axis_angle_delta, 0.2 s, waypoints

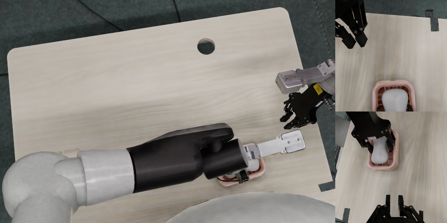R 335 -283 87, -35 51 -78, 94 18 -31, 15. L 257 -159 43, 5 -32 -94, -99 -14 0, 50. Camera 147 42 1092, 25 -4 -97, -15 -99 0

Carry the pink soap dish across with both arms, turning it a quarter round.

right position: 0.0 0.0 0.0; rotation: 0.42 0.58 -0.70 0.1; gripper: 1.5
left position: 0.0 0.0 0.0; gripper: 5.9
